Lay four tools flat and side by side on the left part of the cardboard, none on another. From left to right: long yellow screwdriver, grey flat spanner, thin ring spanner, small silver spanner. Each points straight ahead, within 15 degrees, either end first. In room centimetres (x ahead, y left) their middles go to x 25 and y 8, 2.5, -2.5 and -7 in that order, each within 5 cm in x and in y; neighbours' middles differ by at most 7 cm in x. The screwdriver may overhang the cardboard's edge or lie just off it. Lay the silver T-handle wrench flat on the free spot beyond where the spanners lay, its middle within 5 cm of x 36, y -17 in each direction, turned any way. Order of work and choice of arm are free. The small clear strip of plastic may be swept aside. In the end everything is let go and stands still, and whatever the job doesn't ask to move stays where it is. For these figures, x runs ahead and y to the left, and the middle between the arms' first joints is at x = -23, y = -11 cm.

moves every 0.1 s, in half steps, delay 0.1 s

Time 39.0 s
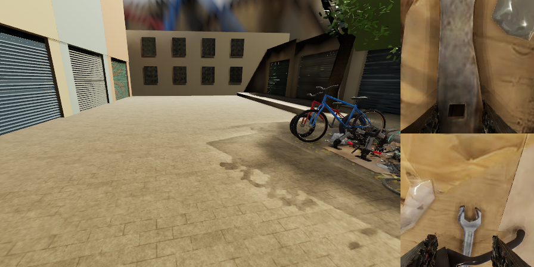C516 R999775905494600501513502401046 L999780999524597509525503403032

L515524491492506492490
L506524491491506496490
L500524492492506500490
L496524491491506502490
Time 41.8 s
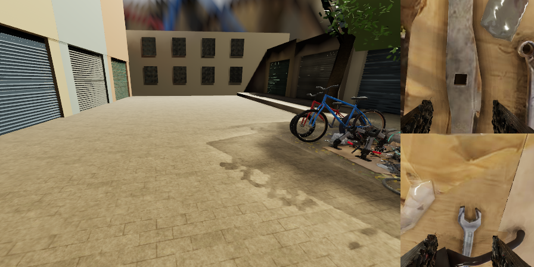C516 R999775905494600501513502401046 L999773999526596506520501402054

L447430429489572487500
L452446420489578487500
L462450419486580482500
L466448420485582478500
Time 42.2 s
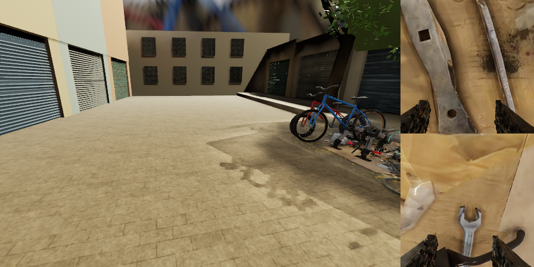C516 R999775905494600501513502401046 L999770999523597494489496401056

L466444420485582476500
L467440418484582473500
L467442416484582473500
L463444417483582475500
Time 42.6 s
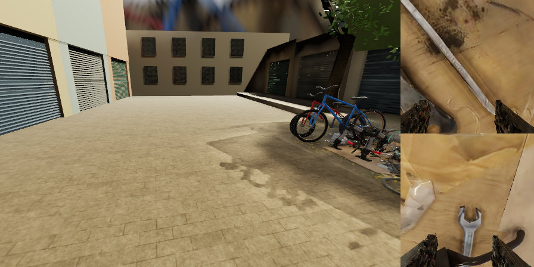C516 R999775905494600501513502401046 L999769988520596481454492411056

L461446418483582477500
L456448419482582479500
L450450418482582481500
L444450418482582483500
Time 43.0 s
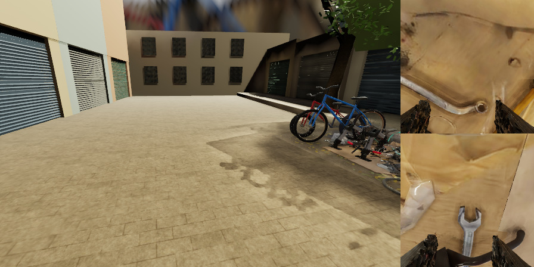C516 R999775905494600501513502401046 L999768978516594469425491435056

L438452419481582485500
L433456422481582487500
L430460425482580489500
L432478432484566490500
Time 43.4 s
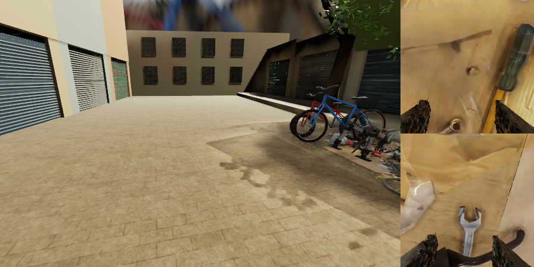C516 R999775905494600501513502401046 L999767965505592460404494473056

L433494436483552492500
L444506451485534494500
L471504460483520492500
L495484470484510488500
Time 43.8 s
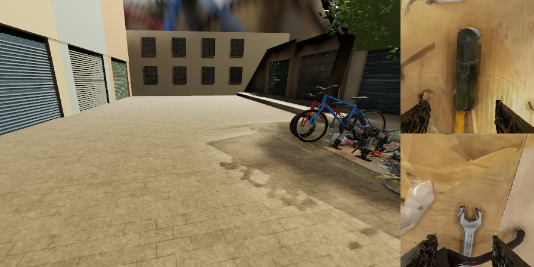C516 R999775905494600501513502401046 L999773959494591459401490492056

L504470474485506486500
L503462478484506488500
L499462479486504490500
L499460481485504492500
